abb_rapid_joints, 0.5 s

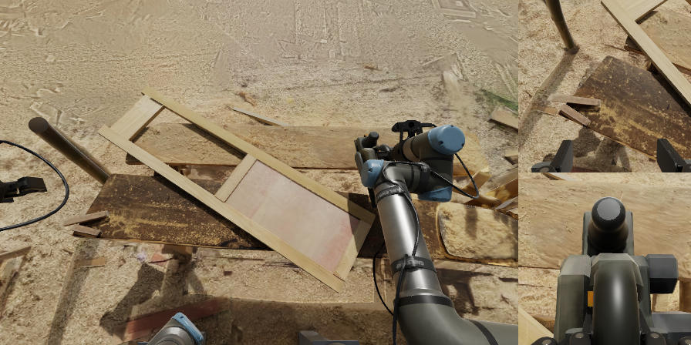R joints -97 -109 -87 -55 94 -9, 678 -504 235, 35 2 -94, 4 -100 0, 34. L joints -44 -80 -84 -87 82 24, 459 534 471, 35 13 -93, 35 -94 0, 74. Camera 224 -39 1081, 43 0 -90, -1 -100 0
T_ROB_R: MoveAbsJ [-96.7,-108.8,-87.4,-54.7,94.0,-8.8], vmax, fine, tool0;
T_ROB_R: g_MoveTo 33.6;
T_ROB_L: MoveAbsJ [-43.9,-79.8,-84.1,-87.3,81.9,24.3], vmax, fine, tool0;
T_ROB_L: g_MoveTo 73.6;

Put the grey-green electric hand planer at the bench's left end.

T_ROB_R: MoveAbsJ [-94.3,-106.8,-89.4,-53.8,93.8,-8.1], vmax, fine, tool0;
T_ROB_R: g_MoveTo 0.4;
T_ROB_L: g_MoveTo 74.2;
